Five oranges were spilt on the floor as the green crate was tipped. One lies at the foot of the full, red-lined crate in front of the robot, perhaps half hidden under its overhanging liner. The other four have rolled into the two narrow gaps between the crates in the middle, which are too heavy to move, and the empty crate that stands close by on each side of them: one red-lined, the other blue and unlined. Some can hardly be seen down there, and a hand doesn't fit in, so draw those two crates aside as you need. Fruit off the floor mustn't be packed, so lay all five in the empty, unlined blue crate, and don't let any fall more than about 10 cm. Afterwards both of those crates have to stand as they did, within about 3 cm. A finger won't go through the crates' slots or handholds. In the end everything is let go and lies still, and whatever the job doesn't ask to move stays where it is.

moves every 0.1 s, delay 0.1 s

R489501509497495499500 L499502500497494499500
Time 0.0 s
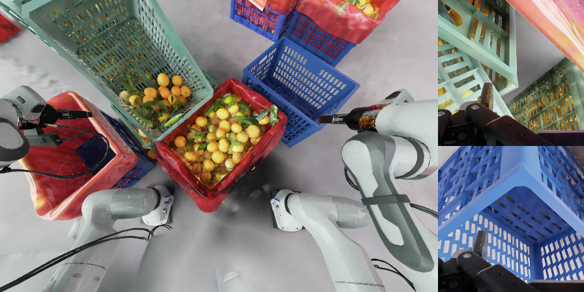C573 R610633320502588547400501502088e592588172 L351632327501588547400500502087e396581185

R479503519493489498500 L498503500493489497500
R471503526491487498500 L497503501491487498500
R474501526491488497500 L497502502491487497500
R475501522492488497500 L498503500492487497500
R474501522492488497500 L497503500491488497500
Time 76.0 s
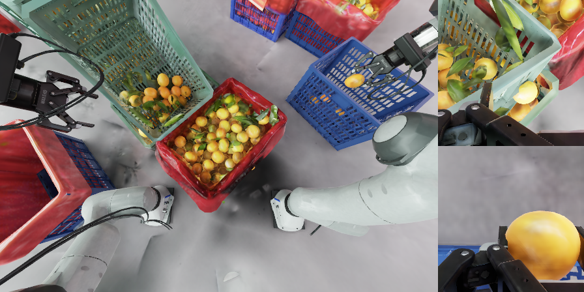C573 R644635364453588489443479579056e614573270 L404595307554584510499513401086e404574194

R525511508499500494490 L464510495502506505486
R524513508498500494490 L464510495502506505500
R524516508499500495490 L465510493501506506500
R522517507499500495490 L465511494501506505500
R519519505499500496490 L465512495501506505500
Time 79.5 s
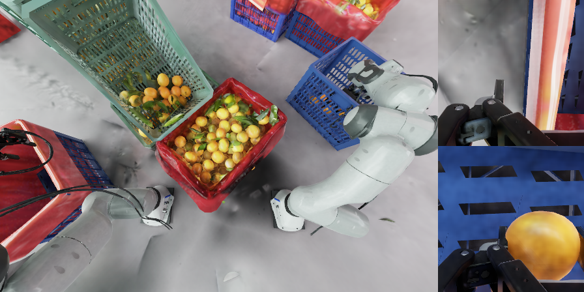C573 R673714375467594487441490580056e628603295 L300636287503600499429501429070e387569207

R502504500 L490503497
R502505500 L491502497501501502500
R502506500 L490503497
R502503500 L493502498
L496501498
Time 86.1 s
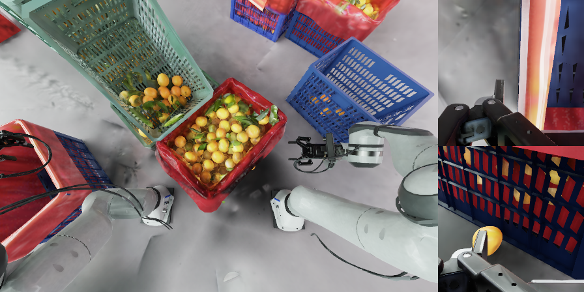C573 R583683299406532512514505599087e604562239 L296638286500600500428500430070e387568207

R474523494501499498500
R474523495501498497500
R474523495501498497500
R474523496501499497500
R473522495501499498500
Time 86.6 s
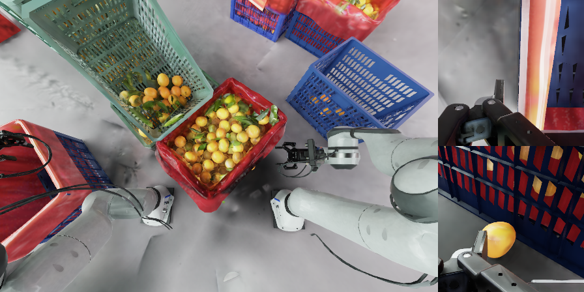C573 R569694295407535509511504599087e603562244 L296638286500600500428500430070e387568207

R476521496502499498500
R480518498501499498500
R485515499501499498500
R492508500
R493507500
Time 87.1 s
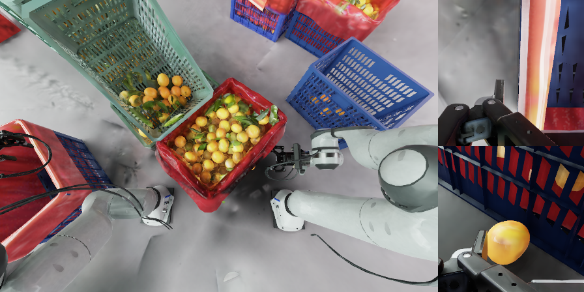C573 R558703292408538507508502600087e602564252 L296638286500600500428500430070e387568207

R493507500501500499500
R491509498
R493507500
R495505501500500499500
R495505500
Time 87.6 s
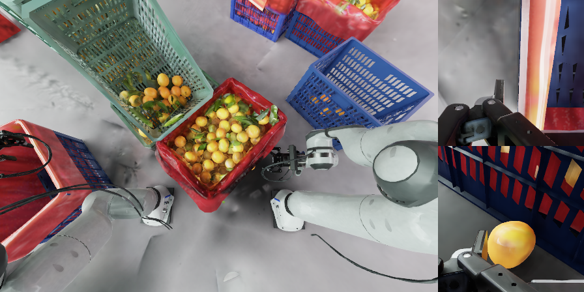C573 R555706291408539507508501600087e601565255 L296638286500600500428500430070e387568207

R494506500
R494506500501500499500
R497504501
R499502502
R501500502
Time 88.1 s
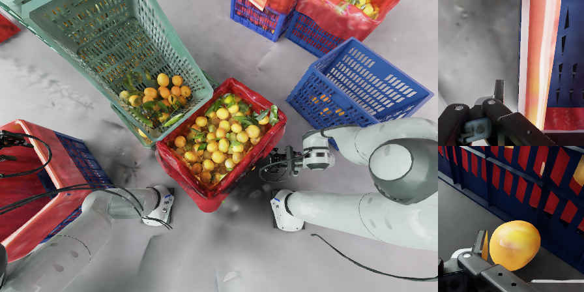C573 R553708290408540506507501600087e600565257 L296638286500600500428500430070e387568207

R501500502
R501500502
R501500502
hold
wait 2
R493504498497503501490 L500508499500501500485
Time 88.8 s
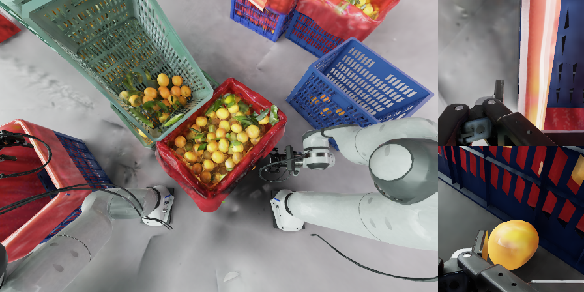C573 R553708291409540506507501600087e600566258 L296638286500600500428500430070e386568207

R486509495494505502490 L500517499500501500485
R477515490491506502493 L499525499500500500488
R475517491491507502500 L498526500
R479519494493507502500 L498527500
R484520496495505502500 L498528500
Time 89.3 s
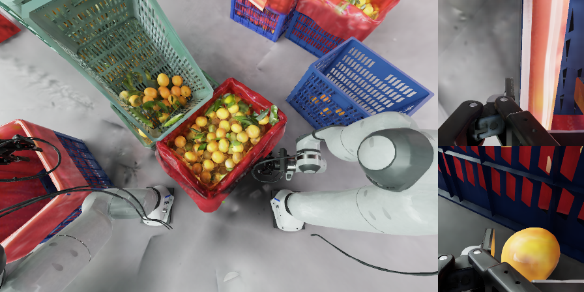C573 R545713288408538511518514597077e599569266 L296647286501600500428501431055e386569207

R488520499496504502500 L498526500
R489519500497503501500 L498523500
R492512499 L498517500
R495506499499501500500 L499512501
R498502501499500500460 L499506500499501501460
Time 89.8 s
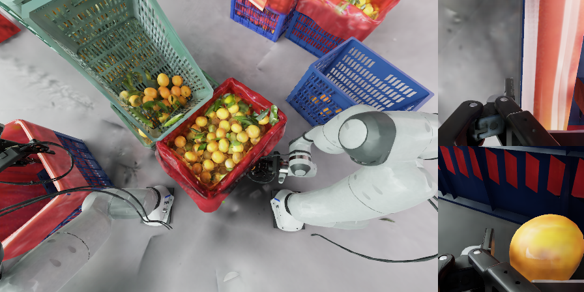C573 R540721287408537514523520595077e599577280 L296658286501600500428501431055e385568209

R498502500499500501460 L499504500499501501460
R498502499500499500460 L498502500499500500460
R499501499500499500460 L498501500500500500460
R499500499500500500460 L499500500500500500467
R499500499500500500460 L500500501500500500476
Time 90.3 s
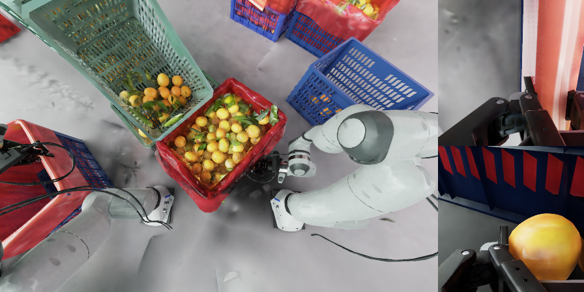C573 R539722287408537514523521595054e599577280 L296659286501600500427500431019e385568209

R506493501502498500460 L499500500500500500485
R511488504504496499460 L499500500500500500485
R513487505503497499490 L500500500500500500485
R511489503502498500490 L500498500
R508493501502498500490 L500497501499500501490
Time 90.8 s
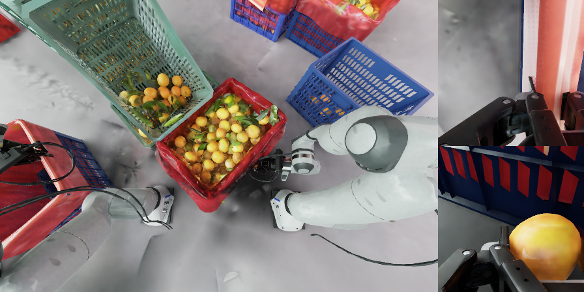C573 R543718288408538512520516597053e599573275 L296659286501600500427500431015e385568209

R508492504502499500490 L501496501
R507492503502499500490 L501495501
R505494501 L501495501
R505496501501499500490 L500495500
R503497501 L501492501499500502490
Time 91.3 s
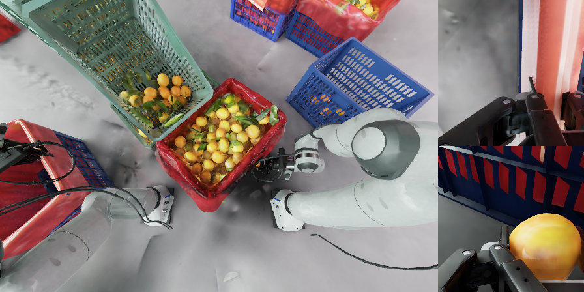C573 R546715289408538511517513598053e600571270 L296659286500600499427499431015e385568209

R501498501 L502490502
L503491502498500502490
L501495500
L499496499
L498496499
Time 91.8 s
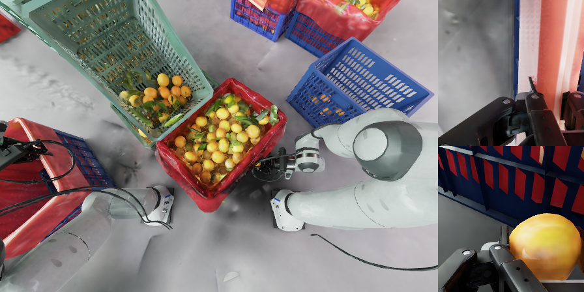C573 R546715290408538511517513598053e600570270 L297657287499600497428497431015e386568209

L498496499
L498496499
L498496499
L499497500
hold
hold
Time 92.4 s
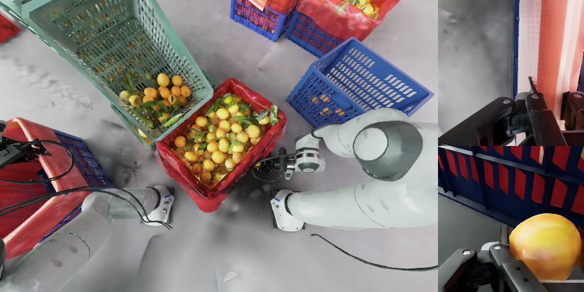C573 R546715290408538511517513598053e600570269 L297656287498600497428496431015e386568209

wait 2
R505495502502498499490
R511490504504497499490
R520482507506496498490
R525478507506496498490
R525477507505496498490
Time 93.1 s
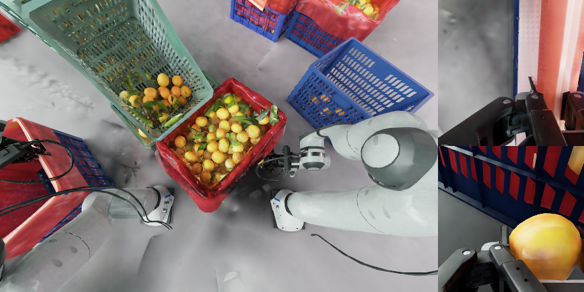C573 R552710292408539509512506599053e601567262 L297656287498600497428496431015e386568209

R525477507503497499490
R525478506502497500490
R525479507
R526479507501499500490
R526479506
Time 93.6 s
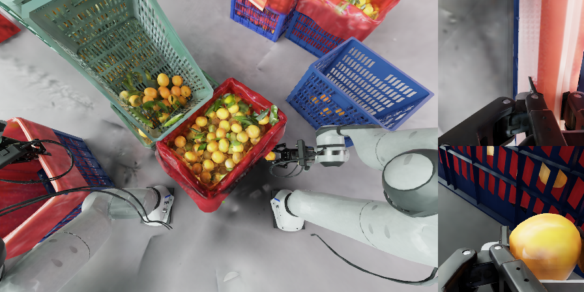C573 R565699296409540507508501600053e602563248 L297656287498600497428496431015e386568209

R524479507
R524479507
R524480507
R524480507
R524479507501498499490
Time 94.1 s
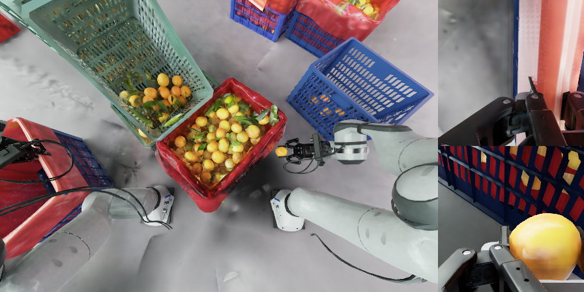C573 R578689300409540507508501600053e602562239 L297656287498600497428496431015e386568209

R524479507501497498490
R523481508501498498490
R523481508502497497490
R524481508502495496490
R521481510502495497490
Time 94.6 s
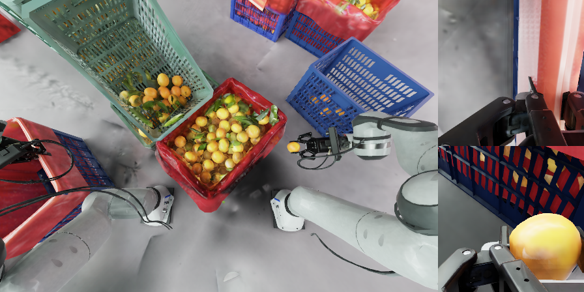C573 R590679303410544503503498600053e602561236 L297656287498600497428496431015e386568209

R522480510502495497490
R523483509503494495490
R521483510503494495490
R521482510503494495490
R523483510503492494490
